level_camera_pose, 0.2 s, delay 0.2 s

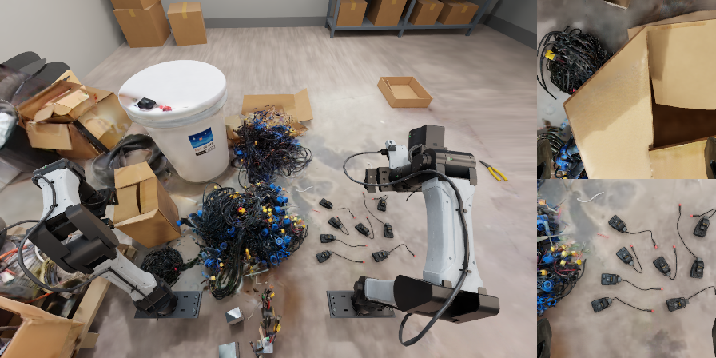R 340 511 387, 1 87 49, 100 -1 1, 98. L -571 660 369, -2 100 5, -23 -5 97, 93. Camera 1025, -1 78 62, 100 1 0
R585628347501587549600499501098 L357665342498600505477495597093

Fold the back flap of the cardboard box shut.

L359676344498600507463493592095
